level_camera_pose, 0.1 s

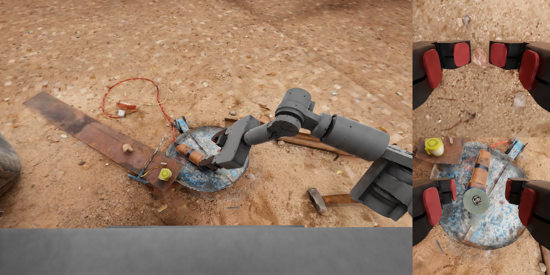R 20 738 465, -38 85 38, 42 -21 88, 106. L -778 920 12, 8 96 27, 96 0 -27, 3. Base. Camera 951, 0 80 59, 100 0 0
R505685366462585538542479588106 L306730253508596527596500473003 B500500500

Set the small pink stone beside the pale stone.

L306727252508596527596500473000
